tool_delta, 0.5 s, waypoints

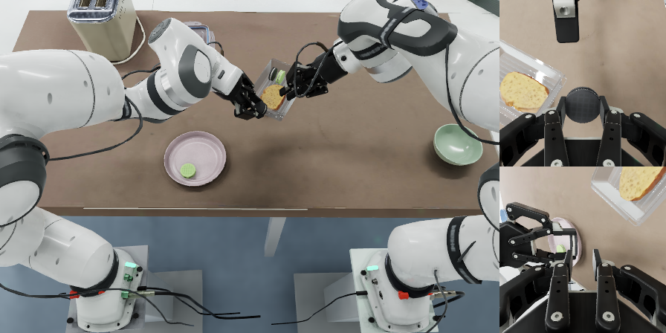R 104 730 581, -70 71 -5, 71 71 5, 28. L 29 774 564, 61 79 1, 2 0 -100, 44. Camera 911, 1 89 45, 100 -1 0

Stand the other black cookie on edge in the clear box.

R500500501499500500501 L531490509503511498499
